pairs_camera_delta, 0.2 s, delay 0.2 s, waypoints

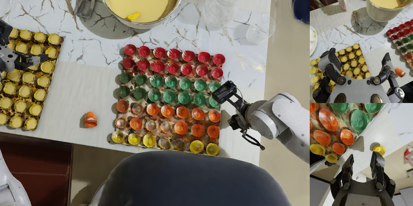R 264 46 927, -11 6 99, 78 -61 13, 52. L -365 -174 836, 44 -58 69, 85 53 -10, 121. Camera 980, 0 -20 -98

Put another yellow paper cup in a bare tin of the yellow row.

R: position x=+48 y=-34 z=+11 rotation rx=+0.0 ry=+0.6 rz=+0.6 grip=+1
